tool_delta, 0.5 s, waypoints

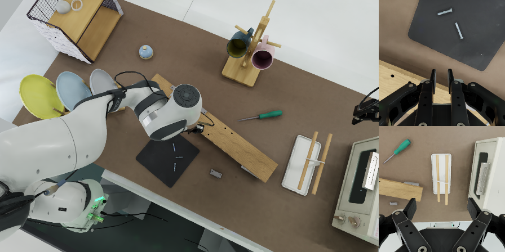R 490 598 148, 2 100 -7, 91 -5 -41, 88. L -11 891 210, -2 100 -3, -97 -1 23, 22. Camera 979, 0 97 25, 100 0 0

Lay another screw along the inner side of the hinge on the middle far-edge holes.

L561536543502496460499
